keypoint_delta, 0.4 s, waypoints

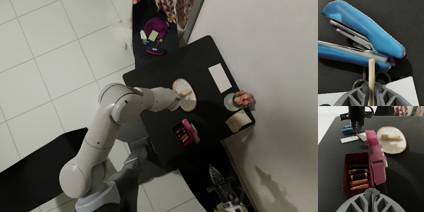R 283 735 -278, -37 50 78, 91 0 43, 0. L 15 914 115, -17 97 17, 71 1 70, 4. Camera 940, 1 100 7, 100 -1 0

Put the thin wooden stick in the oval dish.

R500500500500500500500500500 L500440501497499497504499503
